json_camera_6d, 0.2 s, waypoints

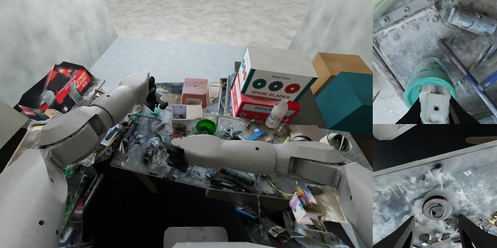R -31 210 750, 1 57 82, -89 -37 27, 48. L -191 -90 908, 1 57 82, -57 68 -47, 26. Base. Head 0 55. Camera 767, -1 -57 -82
{"right": {"position": [-0.031, 0.210, 0.750], "rotation": [-0.455, 0.733, -0.506, -0.891, -0.369, 0.265], "gripper": 0.048}, "left": {"position": [-0.191, -0.090, 0.908], "rotation": [0.825, 0.461, -0.327, -0.565, 0.681, -0.466], "gripper": 0.026}, "base": [0.000, 0.000, 0.000], "head": [0.000, 0.967]}

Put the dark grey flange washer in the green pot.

{"right": {"position": [-0.031, 0.210, 0.750], "rotation": [-0.455, 0.733, -0.506, -0.890, -0.371, 0.264], "gripper": 0.048}, "left": {"position": [-0.191, -0.089, 0.909], "rotation": [0.825, 0.461, -0.327, -0.565, 0.681, -0.465], "gripper": 0.021}, "base": [0.000, 0.000, 0.000], "head": [0.000, 0.967]}
